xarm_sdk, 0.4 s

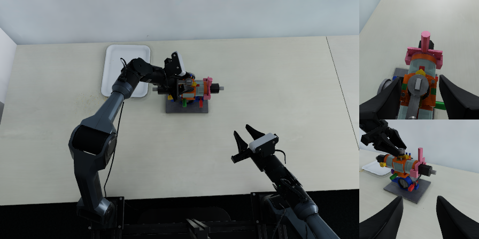R 231 -182 206, 87 42 -25, 43 -90 -1, 42. L 423 -11 195, 15 -79 -60, -98 -19 1, 56. Camera -5 42 993, 34 -2 -94, -3 -100 1
right.set_servo_cartesian([230.9, -181.7, 205.9, -178.4, -75.5, 23.8])
right.set_gripper_position(356)
left.set_servo_cartesian([423.0, -11.5, 194.8, 179.3, -53.3, -78.3])
left.set_gripper_position(475)

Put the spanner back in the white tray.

right.set_servo_cartesian([230.7, -181.5, 205.7, -178.7, -75.5, 24.1])
right.set_gripper_position(359)
left.set_servo_cartesian([425.0, -13.5, 196.8, 180.0, -53.5, -78.7])
left.set_gripper_position(480)
